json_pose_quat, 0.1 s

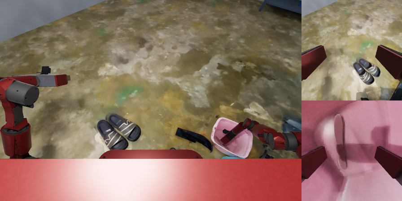R 456 -560 51, 0 0 -100, 58 -81 0, 91. L 563 441 603, 73 4 -68, 4 -100 -3, 92. Base. Camera 95 1 1107, 56 0 -83, 0 -100 0
{"right": {"position": [0.456, -0.560, 0.051], "rotation": [0.000, -0.952, -0.305, -0.002], "gripper": 0.091}, "left": {"position": [0.563, 0.441, 0.603], "rotation": [0.019, -0.916, -0.011, -0.401], "gripper": 0.092}, "base": [0.000, 0.000, 0.000]}

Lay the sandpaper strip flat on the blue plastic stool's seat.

{"right": {"position": [0.454, -0.561, 0.038], "rotation": [0.002, -0.952, -0.306, 0.000], "gripper": 0.092}, "left": {"position": [0.563, 0.441, 0.602], "rotation": [0.020, -0.915, -0.011, -0.402]}}
